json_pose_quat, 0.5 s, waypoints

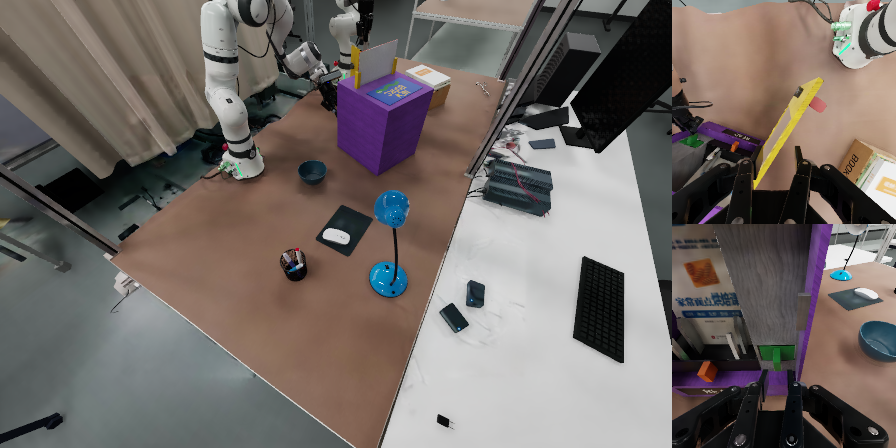R 268 -80 170, 71 -28 -64, -37 -93 0, 28. L 237 232 398, 0 0 -100, 2 100 0, 45. Camera 856 -1144 861, -29 51 -81, 87 49 -1
{"right": {"position": [0.268, -0.080, 0.170], "rotation": [0.079, 0.890, -0.170, 0.416], "gripper": 0.028}, "left": {"position": [0.237, 0.232, 0.398], "rotation": [0.000, -0.011, -1.000, -0.002], "gripper": 0.045}}

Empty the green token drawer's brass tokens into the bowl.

{"right": {"position": [0.307, -0.092, 0.138], "rotation": [0.081, 0.890, -0.171, 0.415], "gripper": 0.029}, "left": {"position": [0.237, 0.233, 0.398], "gripper": 0.044}}
